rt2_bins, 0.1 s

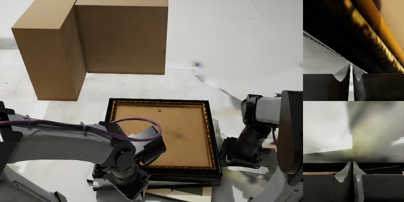R 225 -189 15, 1 17 -99, -99 16 2, 3. L 118 45 20, 22 -2 -97, 76 -63 19, 4. Camera -241 7 698, 73 1 -68, 3 -100 1

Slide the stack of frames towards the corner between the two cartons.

0 137 134 128 128 128 130 249 137 132 127 124 125 138 246
